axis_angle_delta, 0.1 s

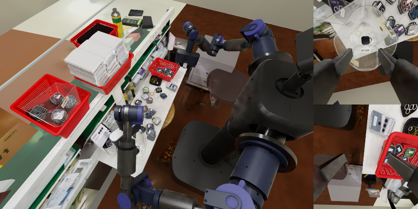R 390 -388 145, 4 0 -100, 99 13 4, 89. L 479 291 213, 0 0 -100, -38 -92 0, 51. Camera 235 488 1030, 21 -48 -85, -92 -40 0

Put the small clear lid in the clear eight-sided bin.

right position: 0.0 0.0 0.0; gripper: 9.0
left position: 0.2 0.5 -2.8; rotation: 0.93 -0.31 -0.20 2.9; gripper: 4.0
